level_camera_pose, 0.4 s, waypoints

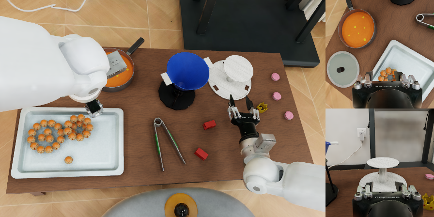R 410 784 425, 2 24 97, 100 0 -2, 55. L -81 698 318, -3 97 23, 57 20 -80, 55. Camera 1068, 16 90 41, 98 -18 0
R603696356502524597600500498055 L480675330497597523557520420055

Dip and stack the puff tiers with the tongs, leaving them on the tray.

R603696357502524597600500498056 L481673328498598521552519416055
